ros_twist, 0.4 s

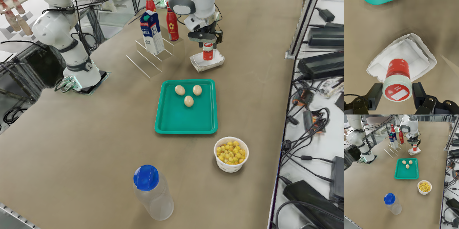R 583 327 116, -4 35 -93, -100 -9 1, 53. Camera 880 -597 728, -35 55 -76, 90 41 -12

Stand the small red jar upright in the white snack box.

twist: {linear: {x: 0.000, y: 0.001, z: -0.048}, angular: {x: 0.00, y: 0.00, z: 0.00}}
gripper: {position: 0.046}
